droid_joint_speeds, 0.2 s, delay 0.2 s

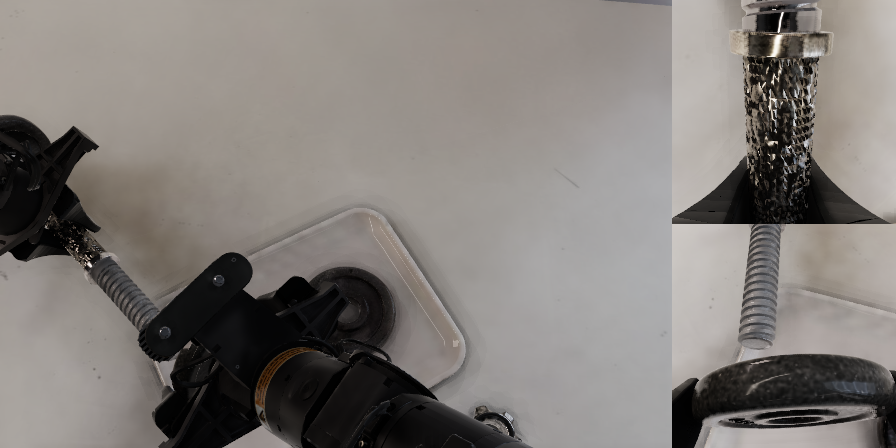R joints 49 104 -62 -8 10 9, 267 91 101, 39 53 -76, 81 -59 0, 94. L joints 2 110 -67 -29 44 -26, 386 265 46, 19 -30 -94, 74 -58 33, 23. Camera 92 -18 647, 48 5 -88, 11 -99 0

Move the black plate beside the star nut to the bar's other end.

[0.00, 0.00, 0.00, 0.00, 0.00, 0.00, 0.30, -0.02, -0.02, 0.10, 0.39, -0.06, 0.29, 1.00]
